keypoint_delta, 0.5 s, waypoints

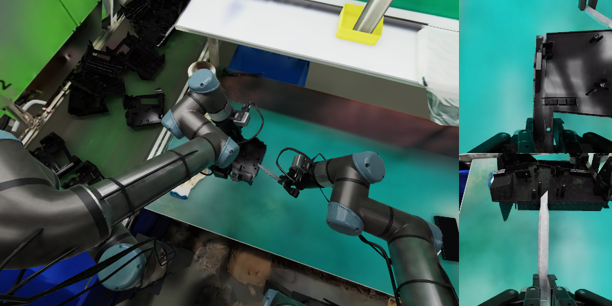R 186 763 224, -45 88 15, 38 4 92, 12. L 33 763 379, 34 93 -11, -41 4 -91, 28. Camera 915, 0 92 39, 100 0 0

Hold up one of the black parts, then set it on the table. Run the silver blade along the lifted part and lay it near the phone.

R492492472504500511495499489 L500500500512499526488501474
